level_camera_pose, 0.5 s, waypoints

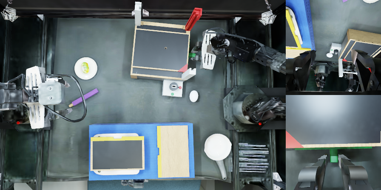R 237 796 235, -26 96 5, 11 -2 99, 21. L -209 556 34, 49 87 6, -12 0 99, 64. Camera 848, 2 100 8, 100 -2 0
R559699309474596505511498599021 L448639259549587506488500599064

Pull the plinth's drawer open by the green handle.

R565699307474596503509500600000 L448639259549587506488501599064
